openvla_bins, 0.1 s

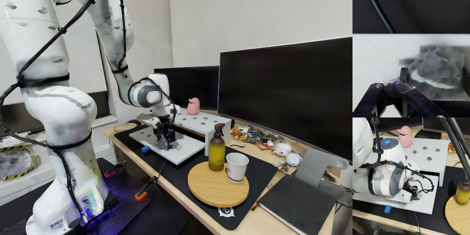R -59 138 766, 4 93 35, -69 -23 69, 75. Camera 449, -5 -94 -33

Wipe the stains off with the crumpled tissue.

133 121 133 128 128 128 103
